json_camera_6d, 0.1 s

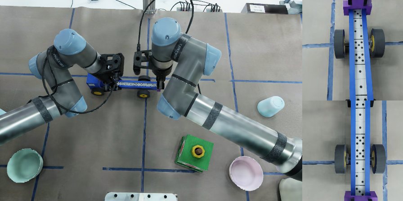R 36 -75 805, -1 35 94, 4 -94 35, 21. L -139 -70 840, 33 33 88, -4 94 -34, 33. Camera 807, 1 -35 -94
{"right": {"position": [0.036, -0.075, 0.805], "rotation": [-0.999, -0.044, 0.007, 0.044, -0.935, 0.351], "gripper": 0.021}, "left": {"position": [-0.139, -0.070, 0.840], "rotation": [0.942, -0.082, -0.326, -0.036, 0.940, -0.339], "gripper": 0.033}}

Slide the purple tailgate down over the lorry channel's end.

{"right": {"position": [0.036, -0.073, 0.809], "rotation": [-0.999, -0.046, 0.009, 0.046, -0.936, 0.350], "gripper": 0.000}, "left": {"position": [-0.139, -0.070, 0.840], "rotation": [0.942, -0.082, -0.325, -0.035, 0.940, -0.339], "gripper": 0.000}}
